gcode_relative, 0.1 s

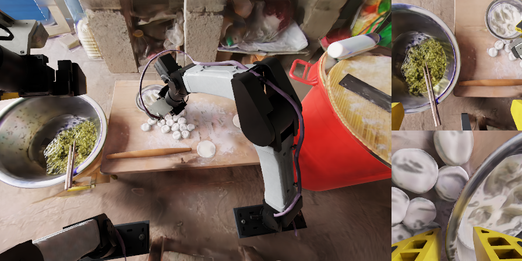R 423 53 38, 30 28 -91, 67 62 41, 27. L 273 272 314, 44 -1 -90, 1 -100 1, 94. Camera -10 39 601, 49 -13 -86, -13 -99 7

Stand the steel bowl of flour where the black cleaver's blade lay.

T1 G91 G1 X-0.5 Y0.3 Z0.0 A0.0 B0.0 C0.0 S27.0
T2 G91 G1 X0.0 Y0.0 Z0.0 A0.0 B0.0 C0.0 S94.4
